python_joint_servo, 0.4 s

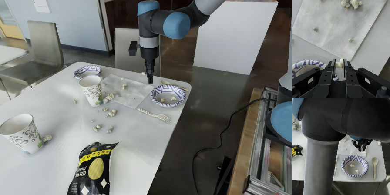R joints -194 -70 117 -137 -90 -45, 528 9 69, 0 0 -100, 52 -85 0, 16. Camera 173 535 457, 47 -64 -62, -83 -56 -4
arm.servo_j([-3.381, -1.225, 2.049, -2.397, -1.571, -0.791])
arm.gripper.move(0.016)

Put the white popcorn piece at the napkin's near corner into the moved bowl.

arm.servo_j([-3.373, -1.444, 2.356, -2.485, -1.571, -1.018])
arm.gripper.move(0.000)
